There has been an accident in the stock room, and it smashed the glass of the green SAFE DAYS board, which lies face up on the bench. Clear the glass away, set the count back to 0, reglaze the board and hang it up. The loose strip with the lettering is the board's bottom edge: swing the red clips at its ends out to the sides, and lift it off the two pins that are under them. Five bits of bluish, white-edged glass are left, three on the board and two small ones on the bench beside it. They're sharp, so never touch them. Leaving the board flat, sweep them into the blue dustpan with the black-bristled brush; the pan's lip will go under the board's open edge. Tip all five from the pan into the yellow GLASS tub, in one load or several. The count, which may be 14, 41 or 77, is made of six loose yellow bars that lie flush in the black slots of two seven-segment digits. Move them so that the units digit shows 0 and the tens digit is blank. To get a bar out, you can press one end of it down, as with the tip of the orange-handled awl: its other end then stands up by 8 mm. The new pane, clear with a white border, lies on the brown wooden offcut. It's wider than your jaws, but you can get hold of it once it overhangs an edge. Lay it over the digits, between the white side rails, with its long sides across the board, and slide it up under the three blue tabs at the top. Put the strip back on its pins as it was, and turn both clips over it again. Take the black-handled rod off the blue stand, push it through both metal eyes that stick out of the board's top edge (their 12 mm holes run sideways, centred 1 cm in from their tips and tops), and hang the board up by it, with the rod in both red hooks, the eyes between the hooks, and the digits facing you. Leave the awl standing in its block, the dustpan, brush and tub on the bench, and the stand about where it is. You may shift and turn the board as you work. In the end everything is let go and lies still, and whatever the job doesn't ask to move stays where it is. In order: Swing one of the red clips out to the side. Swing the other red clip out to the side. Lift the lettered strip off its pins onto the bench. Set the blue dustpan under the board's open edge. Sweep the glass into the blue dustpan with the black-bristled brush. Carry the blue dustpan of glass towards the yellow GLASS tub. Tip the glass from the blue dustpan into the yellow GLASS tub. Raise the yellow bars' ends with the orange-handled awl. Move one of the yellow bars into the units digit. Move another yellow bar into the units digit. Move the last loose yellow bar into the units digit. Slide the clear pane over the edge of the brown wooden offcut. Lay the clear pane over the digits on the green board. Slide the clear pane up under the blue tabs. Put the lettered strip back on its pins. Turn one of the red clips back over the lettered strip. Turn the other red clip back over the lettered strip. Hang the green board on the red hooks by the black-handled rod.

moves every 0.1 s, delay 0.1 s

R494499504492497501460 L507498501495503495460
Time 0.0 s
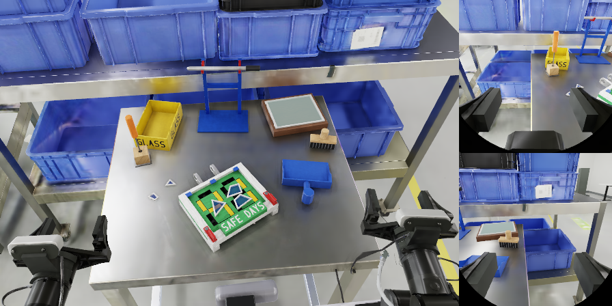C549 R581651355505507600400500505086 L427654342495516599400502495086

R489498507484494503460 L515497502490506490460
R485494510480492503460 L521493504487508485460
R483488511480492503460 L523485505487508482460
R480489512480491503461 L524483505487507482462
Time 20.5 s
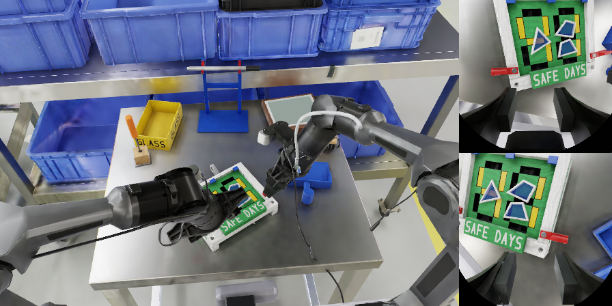C549 R523668368462593497441474424043 L492666348518591537412532464053

R490496492508476500500 L484499510509523505500
R490497492507475500500 L484499510509523504500
R490499492507475500500 L485499510510524504500
R491500491507476500500 L486499510510523504500
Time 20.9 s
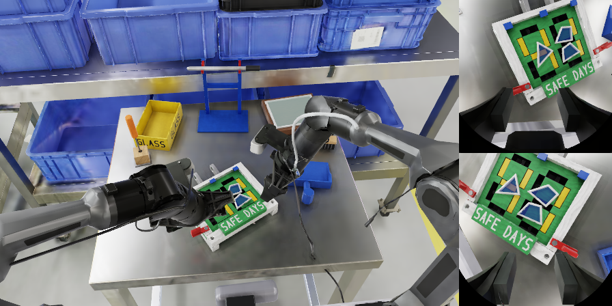C549 R519667366462592496463481409043 L485666351522590539404527490055

R491500491507476500500 L486499510510523504500
R491499491507476500500 L486498511510523503500
R491499492507476500500 L487498511510523503500
R491499492507476500500 L487497512510522503500
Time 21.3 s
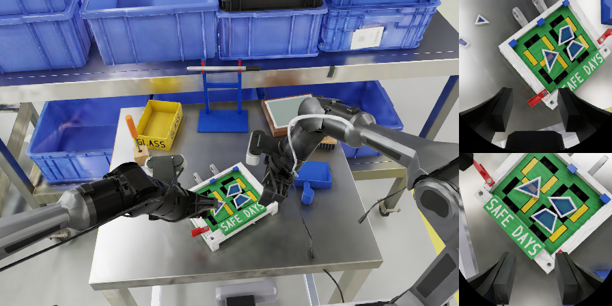C549 R517667364462592495486489402043 L479665353525588540403521514055

R491500492507476500500 L487497512510522503500
R491500491506475500500 L486497512510521502500
R491500491506475500500 L486497512510521502500
R491499491507476499500 L485498511509521502500
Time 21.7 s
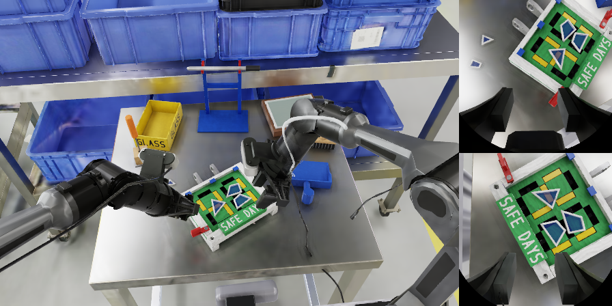C549 R514667362463592493512498401043 L472665356530587539409514539055

R491499491507476499500 L485498509508521503500
R492499491507477499500 L483499507508520504500
R493500492506479500500 L482500506508518505500
R495501492504483500500 L486500504507514504500
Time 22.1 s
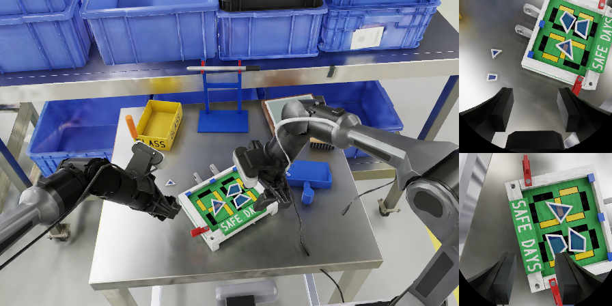C549 R511666360464593493537507408043 L465664358534586538421504561055

R495503492502485498500 L494500502504508501500
R494505492500486496500 L501501501502504499500
R496504493499490497500 L504501501
R499506494497494496500 L505501500499499497500
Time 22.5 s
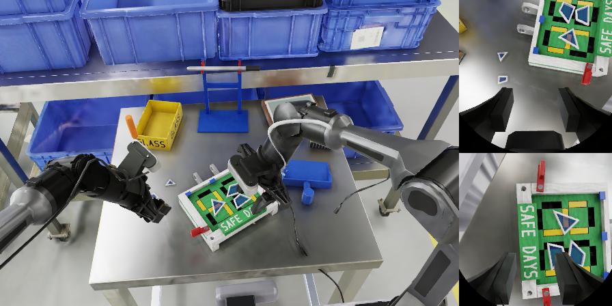C549 R508667359466594490552510415043 L462664359535585539430497571055

R500507495496497496500 L505502500499498497500
R500509495495499495500 L505501501499497496500
R501509495495500495500 L504501501499497497500
R501508494495500495500 L503501502500498498500
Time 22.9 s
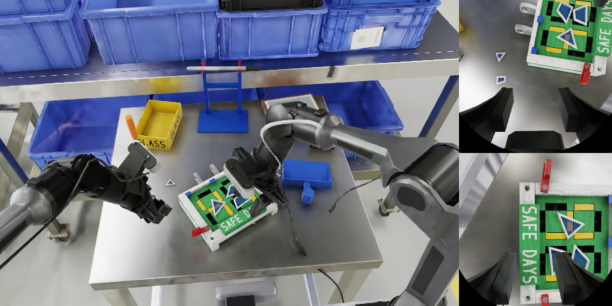C549 R507670359470595487556506417043 L462664358536585538429499571055

R501507495495500495500 L502501502
R501504495496500496500 L501501502
R502501495497500498500
R503499494
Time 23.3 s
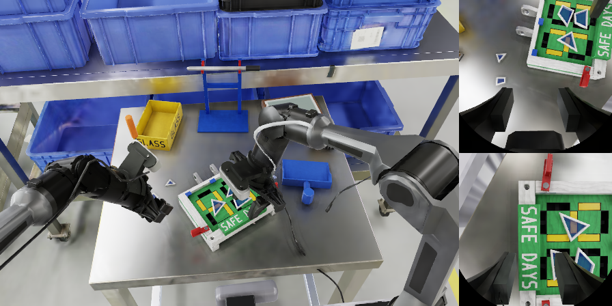C549 R507672359473595485556503417043 L462664359536585539428499570055

R503499494
R503499494
R503499494
R503499495
R502499496
R501499497
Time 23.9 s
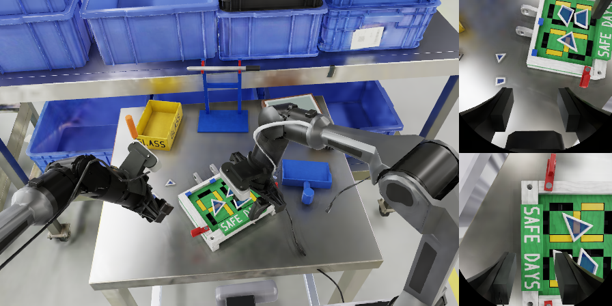C549 R507672358474595484556501417043 L463664359536585539428499570055

hold
hold
hold
R500503499
R499507499
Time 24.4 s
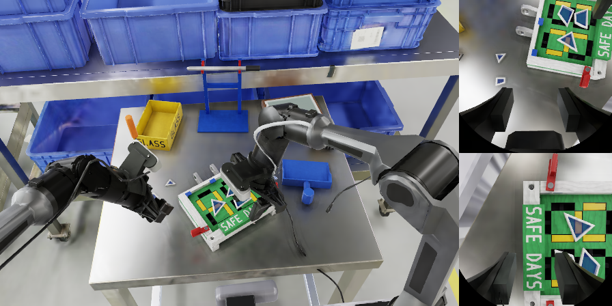C549 R508672357474595483556500417043 L463664359536585539428499570055

R497509499
R496509501
R495508502
R495508501
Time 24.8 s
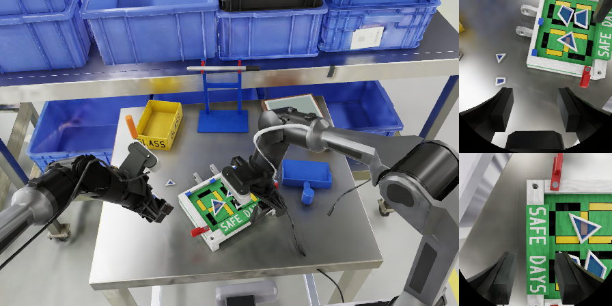C549 R508674356475595483556500417043 L463664359536585539428499570055

R495509500
R495508500
R496506501
R497505502
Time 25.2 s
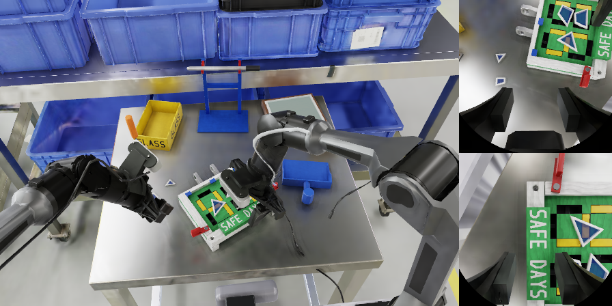C549 R507675356475595483556500417043 L463664359536585539428499570055

R497505502
R497505502
R497505502
R498504502
R499502501
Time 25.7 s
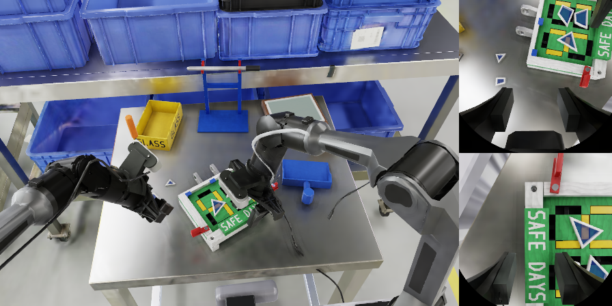C549 R507676356474595483556501417043 L463664359536585539428499570055

hold
hold
hold
R500500500500499499460
R500500500500499499460
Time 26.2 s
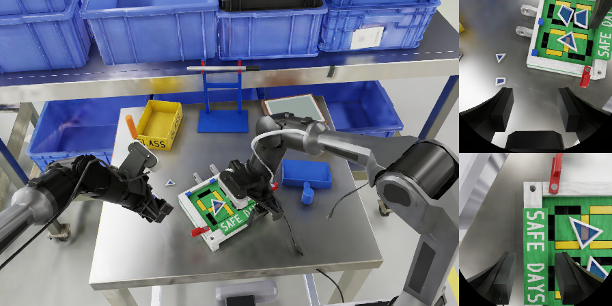C549 R506677356474595483555500417035 L463664359536585539428499570055

R500500500500500500472
R500500500500499500473
R501500501500499499473
R499498509501507500490
R497496517501514501490
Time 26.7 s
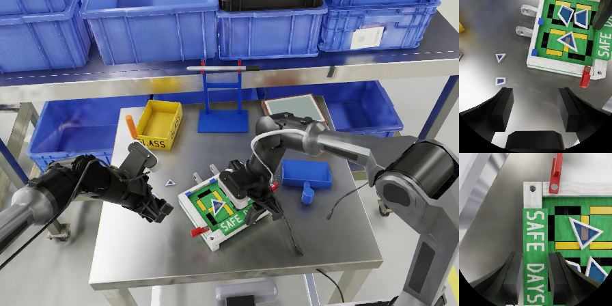C549 R506677356474595483556500417028 L463664359536585539428499570055

R495496522502519501490
R494496525502522501490
R494495529503524502490
R495495531504525502490
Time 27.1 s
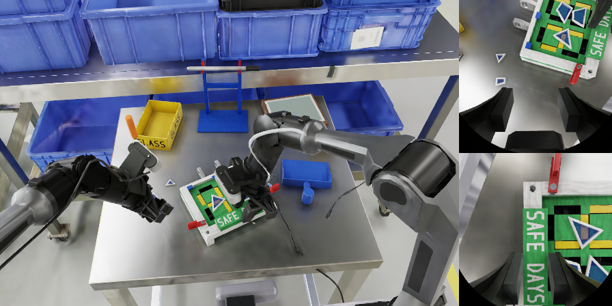C549 R505677358473595485544498410028 L463664359536585539428499570055

R495494532505525502490
R496493531505523503490
R497493528505519503490
R497494526505517502490
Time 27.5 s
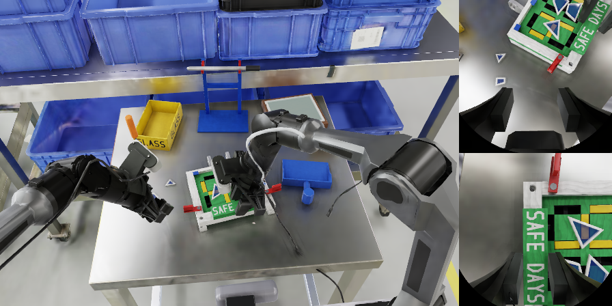C549 R503677363471595492524499403028 L463664359536585539428499570055

R496494525505516502490
R496494525504517502490
R497494522504513502490
R497496520503516502490
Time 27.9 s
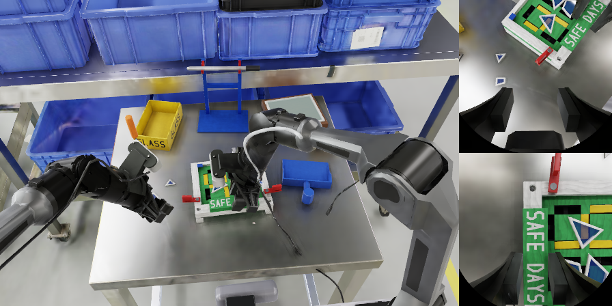C549 R501677366471596495511499401028 L463664359536585539428499570055

R498499519501519501490
R498499518502517501490
R500499515502512501490
R501499513503508501490
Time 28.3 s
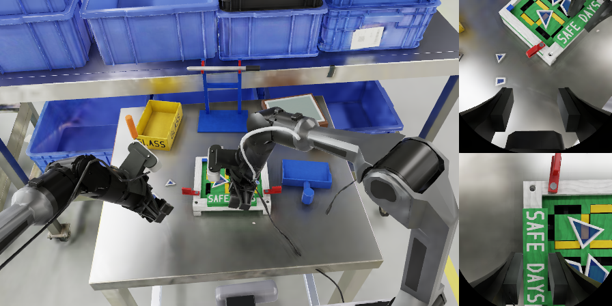C549 R500677368471596498500498400028 L463664359536585539428499570055

R501499513503506501490
R501499512503506501490
R501499512503506501490
R501499511503505501490
